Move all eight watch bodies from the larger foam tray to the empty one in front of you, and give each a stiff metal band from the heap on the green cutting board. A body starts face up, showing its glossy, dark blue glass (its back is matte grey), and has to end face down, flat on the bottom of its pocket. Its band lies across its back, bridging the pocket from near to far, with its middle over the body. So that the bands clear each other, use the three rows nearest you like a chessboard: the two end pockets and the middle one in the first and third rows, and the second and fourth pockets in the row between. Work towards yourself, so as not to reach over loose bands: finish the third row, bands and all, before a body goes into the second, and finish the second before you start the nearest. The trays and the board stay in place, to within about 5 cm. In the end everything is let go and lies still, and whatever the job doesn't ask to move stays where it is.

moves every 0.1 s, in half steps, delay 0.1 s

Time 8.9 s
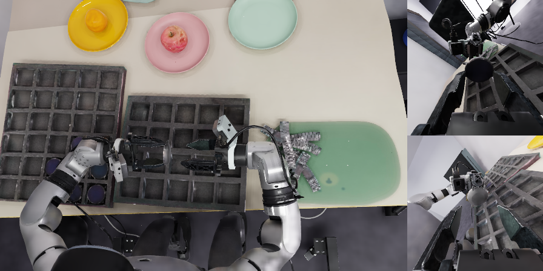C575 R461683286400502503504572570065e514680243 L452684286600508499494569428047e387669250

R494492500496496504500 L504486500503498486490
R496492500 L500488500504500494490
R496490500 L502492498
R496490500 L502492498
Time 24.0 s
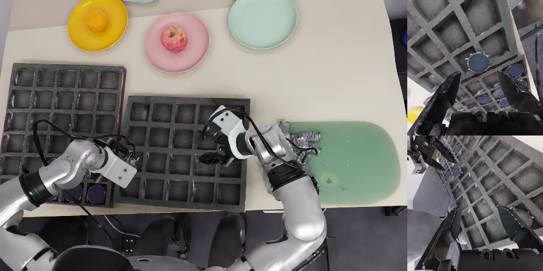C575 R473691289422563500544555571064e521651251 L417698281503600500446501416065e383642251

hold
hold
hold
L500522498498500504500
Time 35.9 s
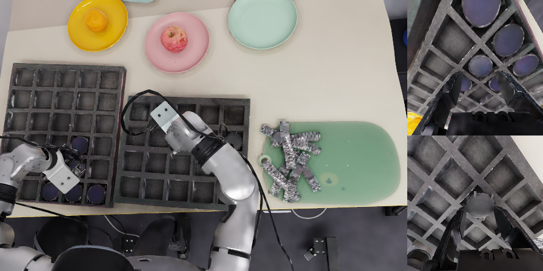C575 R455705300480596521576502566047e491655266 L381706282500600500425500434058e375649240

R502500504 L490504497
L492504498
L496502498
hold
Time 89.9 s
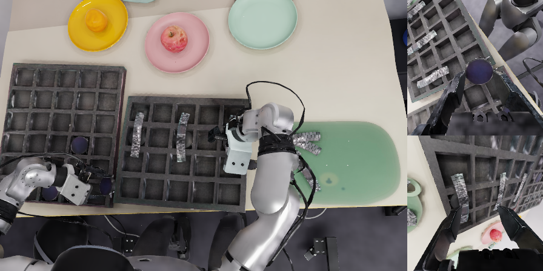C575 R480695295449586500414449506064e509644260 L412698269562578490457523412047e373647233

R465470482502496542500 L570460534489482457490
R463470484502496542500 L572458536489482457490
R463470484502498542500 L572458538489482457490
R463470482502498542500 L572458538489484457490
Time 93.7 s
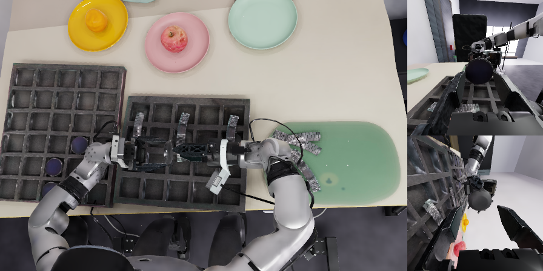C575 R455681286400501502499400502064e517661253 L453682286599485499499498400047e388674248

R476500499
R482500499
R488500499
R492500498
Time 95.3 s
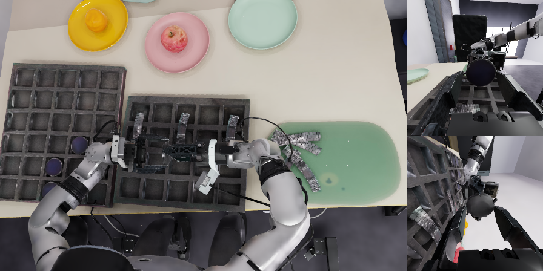C575 R451681286400501501499400502048e515662254 L453682286599484499499498400058e388674248

R512502501506502492490 L484502501498500506500
R520502501511502483490 L470502500495500512500
R520504499517502475490 L464504502487500525500
R514506497520500469490 L470502502484502533500
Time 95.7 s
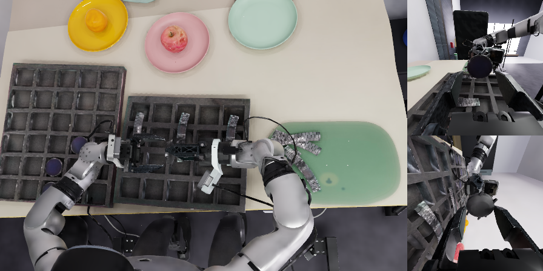C575 R454682286400509503491400498048e517660252 L448683286600492500500496400058e385670247

R512508497522500467490 L468506502480502539500
R512508497522500467490 L464512502478500541500
R512512497522500467490 L454516505478498541500
R514512497522498467490 L446518507478496541500
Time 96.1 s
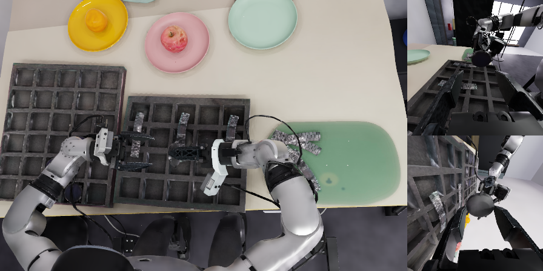C575 R456683285404528504472405486048e520655251 L441683287599516500502486401058e381662247

R514514497522496465490 L438520508478496543500
R516516499520496465490 L430522510478494543500
R518516499520496465490 L425524512480492543500
R520518499520496465490 L419526515481490545500
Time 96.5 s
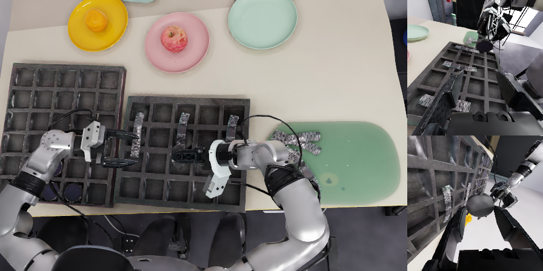C575 R458685285411546506454415474048e522651249 L431685289592540499508477403058e379654246

R520520497520496465490 L417524515483488545500
R520522497520496463490 L413526515483486545500
R520522499520494463490 L411526515483486545500
R520520499520494463490 L409526515483484545500
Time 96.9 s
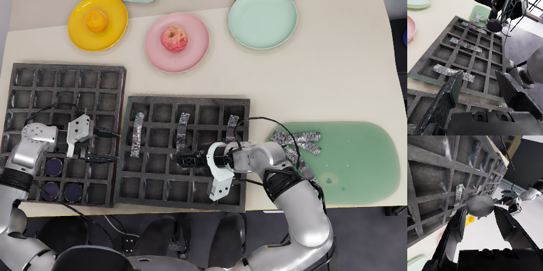C575 R461688284422562509439430463048e522648248 L417689291578562499520472406058e380650248

R520522499520494463490 L409526515485482545500
R520522499518492463490e500500500 L413526515487484545500
R520522501518492463490e496502504 L415526515487482545500
R518518503518490465490 L415526513489482545500
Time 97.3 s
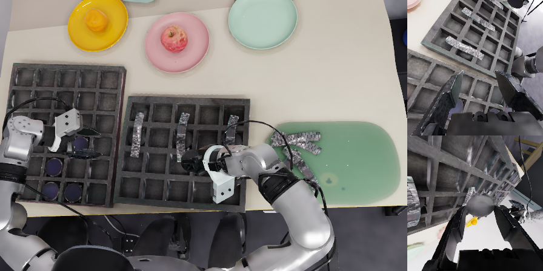C575 R464691283437576513428448454048e522646249 L403692294560580499534473410058e382648250

R518518501518490463490 L418524511489480545500
R516518501518490463490 L422524510491480547500
R516522501516490463490 L430522510491480547500
R514522499514490463490 L432520510493478546500
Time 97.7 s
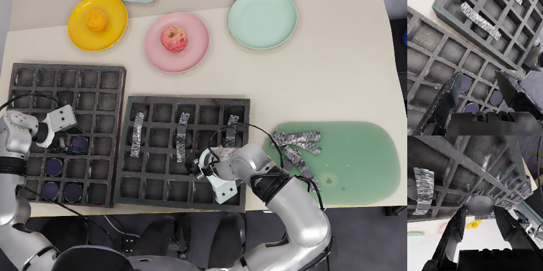C575 R467693283453587517423469445048e520645251 L392696296539592499549479416058e384647253

R514520501512488461490 L440520507495478546500
R514520501512488461490 L446518505497478548500
R512522499510490463490 L458516502497478548500
R512522501510490463490 L468514502497480548500
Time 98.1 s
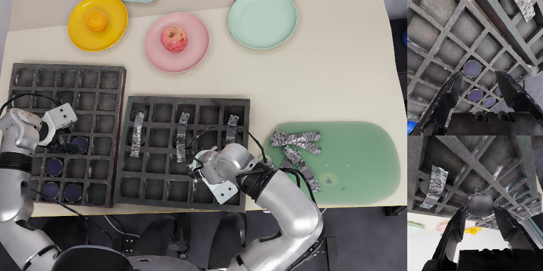C575 R468696283471594521423491437048e517644254 L384699297514599499562491422058e386646255

R506524502505494476490 L478518501498486532500
R506526502503498488490 L482520501499490518500
R508524504 L486520501500494508500
R506522506 L488518501500496506500
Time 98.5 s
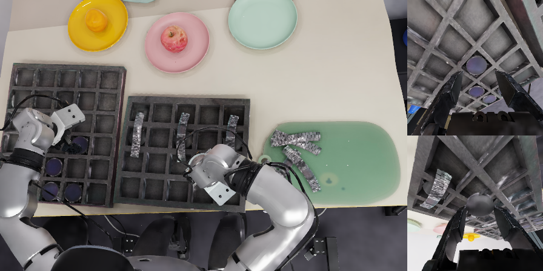C575 R468700282479596521425498434048e514645256 L383703297501600499566498425058e388647256

R504518508 L492516500
R502518506 L492516502
R502518506 L492516500
R502516506 L492512502
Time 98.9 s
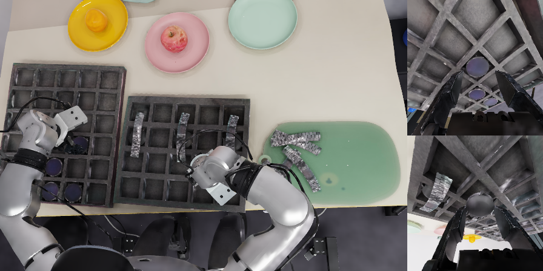C575 R468703282480596521424499434048e514646256 L382706297500600498567499426058e388648256

R502510506 L492506500
R502506504 L492500502
R502504504 L492500500
R502504504 L492500500
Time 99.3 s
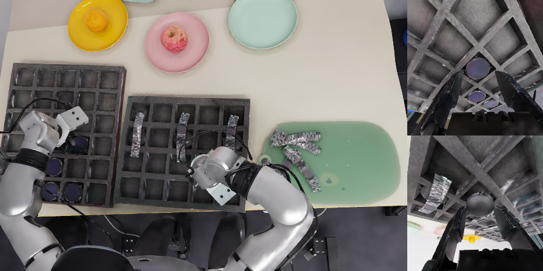C575 R468703282480596522425499434048e514647257 L382706297500600499567499426058e388649257

R502504504 L492500500
L492500500
L496500498
hold
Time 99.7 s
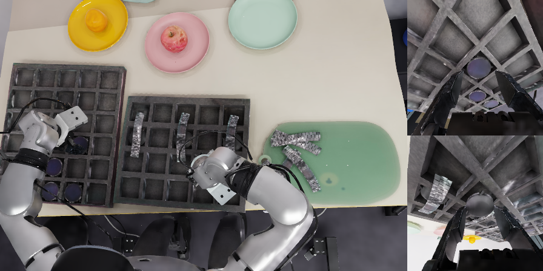C575 R469704283480595522425500434048e514647257 L382706297500600499568499426058e388649257

hold
hold
hold
R502504502 L496510498
R504506502 L496520496
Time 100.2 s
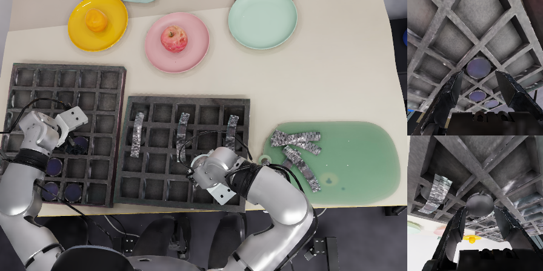C575 R469704283480595522425500434048e514648257 L381707297499600499567500426058e388650257

R502512502 L498524498
R502518502 L502520502
R502514496 L504516502
R501506488 L504514502
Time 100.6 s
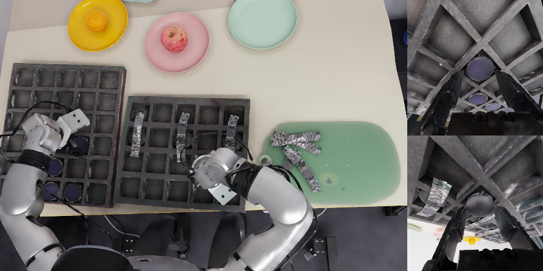C575 R469707282480596522425500434048e515649256 L380710296498600499568500426058e389651257

R501502490 L502512500
R502504494 L502512498
R502510496 L502512496
R502516496 L502512496
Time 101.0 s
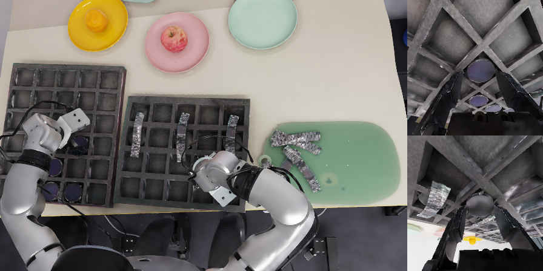C575 R469707282480595523424500435048e515650256 L381710297499600500568500427057e389651257

R502512496498498500514 L502510496498500500479
R500506496498498500508 L502510496498500500479
R500502496 L502508496498500500488
R500502496 L502508496498500500490
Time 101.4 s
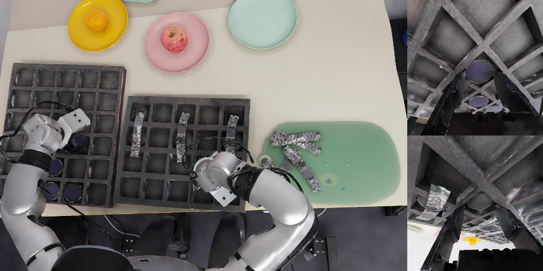C575 R469709282480595524424501435056e515650256 L381711297499600500568501427047e389652257

R502502496 L502506496498500500490
R502502496 L502506496500500500490
R500484496496500502500 L502486496
R500468496496500504500 L502464498500502498490
R498460498491504519500 L510460495499508482490
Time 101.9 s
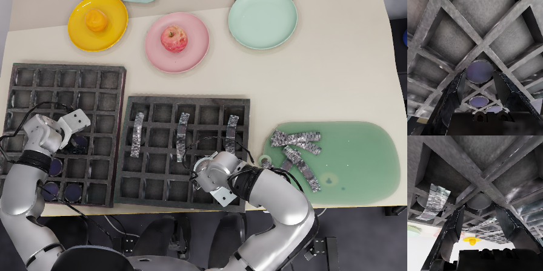C575 R470707281480596521425499434055e516650255 L381710296499600499567500426047e388651256

R494462502490508533500 L514458501502514468490
R492466504486510539509 L528464502504520460490
R492468508488510541509 L542464502505522456490
R493466510486510539506 L554464497507520455490
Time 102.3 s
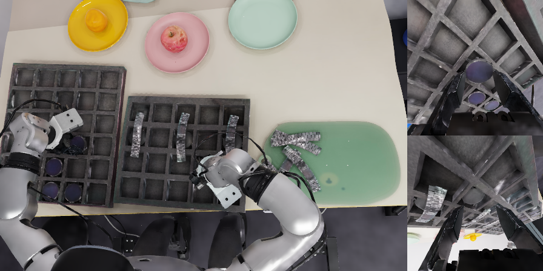C575 R468702280459590513424474440063e520648252 L385704295522598498558486420047e385649254

R495466512486512539500 L564462496509520453490
R493464512484510539500 L578458494509520453490
R495466512484510539500 L586458493511522453490
R495466512484510537500 L590456493513520453490
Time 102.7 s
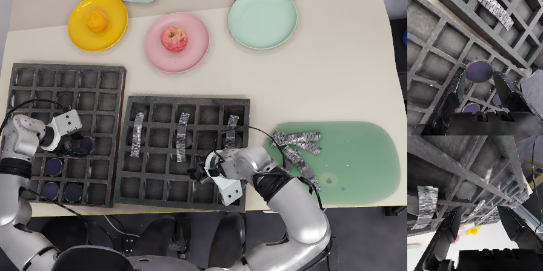C575 R467697281442581507429454448064e521648249 L395700293543590498546477414047e383649251

R495466512484510535500 L594458493513518455490
R497474510490508527500 L570464498512512467490
R497474510489506525500 L570464496512512467490
R495472510488506529500 L574462494514512465490
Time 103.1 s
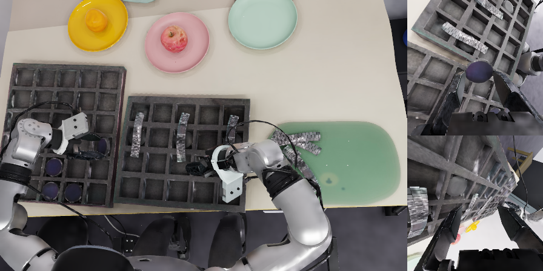C575 R466694282429571502436437456064e522649249 L407696292560580498534473410047e381649249

R497476512489506523500 L568464494512512469490
R494476508487504525500 L572460496514512467490
R492474508486504529500 L578460496516512463490
R494478508487504525500 L570464494514510467490
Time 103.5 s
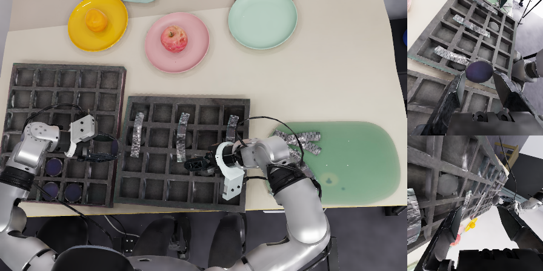C575 R465690283419559498446424464064e521650250 L419693290573568498523472407047e380650248

R497478510487506525500 L572460494516510465490
R494476508484504529500 L580458493518510463490
R494480508487504523500 L566462494516508467490
R494478508485504525500 L570460494518508465490
